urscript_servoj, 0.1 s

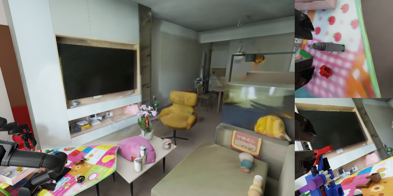R joints -65 -45 135 -127 163 -37 90, 341 -84 192, 91 40 8, -10 41 -91, 17. L joints -75 66 -95 -56 -155 0 68, 458 501 117, 3 -32 -95, 95 29 -7, 38. Camera -243 -1218 1021, 89 39 -24, 41 -91 0
servoj([-1.1263, -0.7871, 2.3511, -2.2243, 2.8430, -0.6534, 1.5637]) # right
rq_move(203) # right
servoj([-1.3137, 1.1496, -1.6560, -0.9811, -2.6968, -0.0036, 1.1892]) # left
rq_move(138) # left

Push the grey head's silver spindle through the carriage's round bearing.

rq_move(204) # right
servoj([-1.2997, 1.1572, -1.6636, -0.9812, -2.7119, 0.0270, 1.1641]) # left
rq_move(137) # left
